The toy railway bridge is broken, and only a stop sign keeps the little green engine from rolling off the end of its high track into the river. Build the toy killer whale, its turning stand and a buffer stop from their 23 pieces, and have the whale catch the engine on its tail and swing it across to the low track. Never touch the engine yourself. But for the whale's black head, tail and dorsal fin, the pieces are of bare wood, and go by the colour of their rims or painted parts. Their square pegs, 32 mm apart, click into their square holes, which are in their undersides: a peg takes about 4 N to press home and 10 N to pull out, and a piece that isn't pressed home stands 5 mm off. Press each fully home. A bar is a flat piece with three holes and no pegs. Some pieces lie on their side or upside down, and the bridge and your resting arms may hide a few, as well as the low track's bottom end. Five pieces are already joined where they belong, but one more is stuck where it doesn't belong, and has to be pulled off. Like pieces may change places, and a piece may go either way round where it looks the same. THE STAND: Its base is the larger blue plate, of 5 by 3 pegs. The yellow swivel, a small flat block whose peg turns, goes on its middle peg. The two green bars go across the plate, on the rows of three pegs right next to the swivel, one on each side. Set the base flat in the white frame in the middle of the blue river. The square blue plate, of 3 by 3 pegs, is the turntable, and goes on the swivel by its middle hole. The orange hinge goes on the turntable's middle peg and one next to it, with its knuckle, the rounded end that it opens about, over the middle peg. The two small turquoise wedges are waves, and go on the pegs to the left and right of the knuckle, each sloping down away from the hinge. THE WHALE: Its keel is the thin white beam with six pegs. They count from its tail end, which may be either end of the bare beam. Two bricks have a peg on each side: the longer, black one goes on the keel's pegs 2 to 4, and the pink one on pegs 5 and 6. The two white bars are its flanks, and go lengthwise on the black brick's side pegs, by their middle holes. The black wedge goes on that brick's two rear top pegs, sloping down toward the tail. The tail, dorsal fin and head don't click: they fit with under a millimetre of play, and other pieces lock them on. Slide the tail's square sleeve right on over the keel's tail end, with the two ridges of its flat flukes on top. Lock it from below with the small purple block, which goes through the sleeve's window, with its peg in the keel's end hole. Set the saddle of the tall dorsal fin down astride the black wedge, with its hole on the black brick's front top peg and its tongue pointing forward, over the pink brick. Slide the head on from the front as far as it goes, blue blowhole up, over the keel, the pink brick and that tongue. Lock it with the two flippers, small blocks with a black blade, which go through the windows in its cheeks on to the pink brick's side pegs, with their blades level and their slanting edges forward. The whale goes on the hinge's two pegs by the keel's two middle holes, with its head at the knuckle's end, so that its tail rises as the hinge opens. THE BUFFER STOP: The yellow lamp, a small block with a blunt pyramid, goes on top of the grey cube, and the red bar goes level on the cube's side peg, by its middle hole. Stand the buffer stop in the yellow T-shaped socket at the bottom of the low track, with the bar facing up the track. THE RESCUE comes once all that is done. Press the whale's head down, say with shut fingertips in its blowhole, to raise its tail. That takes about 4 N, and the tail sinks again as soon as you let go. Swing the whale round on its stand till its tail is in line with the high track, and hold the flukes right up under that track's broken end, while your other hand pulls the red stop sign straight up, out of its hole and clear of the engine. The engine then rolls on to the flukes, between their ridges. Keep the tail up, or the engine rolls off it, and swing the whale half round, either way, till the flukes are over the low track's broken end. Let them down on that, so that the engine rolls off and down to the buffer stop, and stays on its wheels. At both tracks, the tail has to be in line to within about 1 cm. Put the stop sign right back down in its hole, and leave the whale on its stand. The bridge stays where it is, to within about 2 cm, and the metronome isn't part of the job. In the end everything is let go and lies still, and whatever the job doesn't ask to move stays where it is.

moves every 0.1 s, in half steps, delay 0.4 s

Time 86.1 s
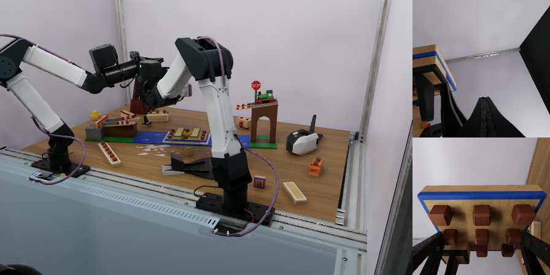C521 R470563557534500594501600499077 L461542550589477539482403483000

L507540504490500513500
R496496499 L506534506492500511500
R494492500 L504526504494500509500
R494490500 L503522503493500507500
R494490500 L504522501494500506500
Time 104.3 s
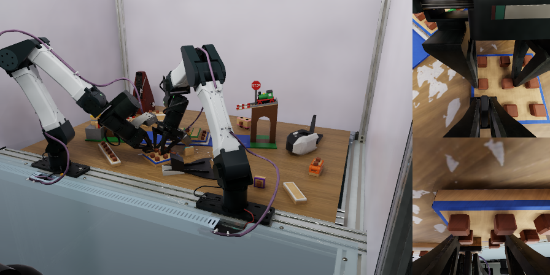C521 R457618521460587470560500420045 L450613521557570542559500420008

R517522505503500489490 L517476503503498489495
R538546509504500476490 L533452507504496479496
R558566512505500466490 L547428509505494469496
R575584515507500456490 L560404513508492457496
R585594516508500449490 L567392515505492455496
R595602514508498443490 L572380517504492450496
R594600513506498445490 L571384516508492455496
R592600512506498445490 L569388515512490459496
R592600512506498445490 L571388516508492457496
R592600512506498445490 L572388517504492459496
R592600512506498445490 L570390518507490462496
R592600512506498445490 L569394515512490464496
R541546504503498475490 L569392515509492462496
R491492494500500503490 L570392518509492459496
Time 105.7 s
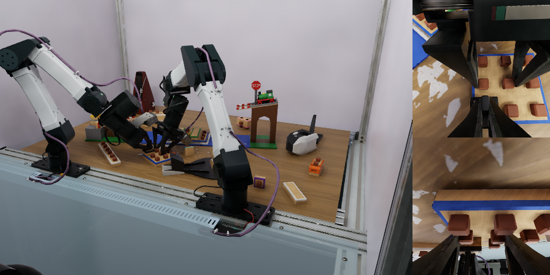C521 R457618521460587470560500420045 L450613521557571542559500419005

R491494494 L568392519508492457496
R497498500 L568392516508492457496
L568394516508492457496
L568394516508492457496
L568394516508492457496
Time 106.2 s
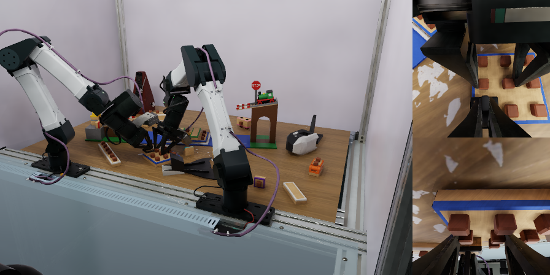C521 R457617521460587470560500420045 L450613521555573542560501420005

L568396516508492457496
L568398516508492457496
R496506501 L564404515507492456495
R494512500 L562410513507492456495
R491518497 L558418512505494458495
